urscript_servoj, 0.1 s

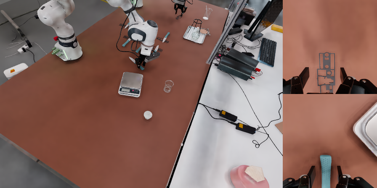R joints 7 29 10 -121 -8 143 48, 520 -359 25, -10 -3 -99, -42 -91 7, 47. L joints 23 19 -18 -137 12 158 97, 503 570 41, 3 -2 -100, -98 19 -4, 66. Camera 866 -1163 848, -21 55 -81, 88 46 8
servoj([0.1253, 0.5092, 0.1762, -2.1048, -0.1435, 2.4952, 0.8389]) # right
rq_move(123) # right
servoj([0.4080, 0.3308, -0.3144, -2.3998, 0.2041, 2.7510, 1.6923]) # left
rq_move(68) # left

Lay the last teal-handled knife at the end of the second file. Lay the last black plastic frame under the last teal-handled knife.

servoj([0.1375, 0.5380, 0.1630, -2.0848, -0.1675, 2.5083, 0.8527]) # right
rq_move(125) # right
servoj([0.3640, 0.3702, -0.2790, -2.3888, 0.2560, 2.7796, 1.6230]) # left
rq_move(67) # left
